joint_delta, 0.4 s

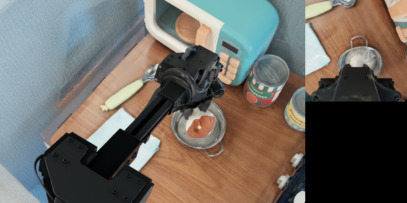R joints 9 26 -2 0 66 -56, 378 54 72, -1 -1 -100, 89 -45 0, 19. Camera 85 -103 770, 33 28 -90, 65 -76 0

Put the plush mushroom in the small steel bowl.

R492513489500490491497
